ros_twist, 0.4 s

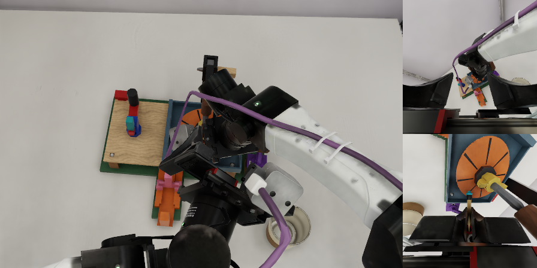R 348 -89 112, 28 13 -95, 93 20 30, 9. L 213 -34 355, 92 -38 -5, -36 -81 -46, 91. Camera -12 22 863, 44 -4 -90, -1 -100 4

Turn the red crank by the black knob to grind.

right_twist: {linear: {x: 0.000, y: 0.000, z: 0.000}, angular: {x: 0.00, y: 0.00, z: 0.00}}
right_gripper: {position: 0.000}
left_twist: {linear: {x: 0.049, y: 0.105, z: 0.068}, angular: {x: 0.16, y: 0.15, z: 0.07}}
left_gripper: {position: 0.087}
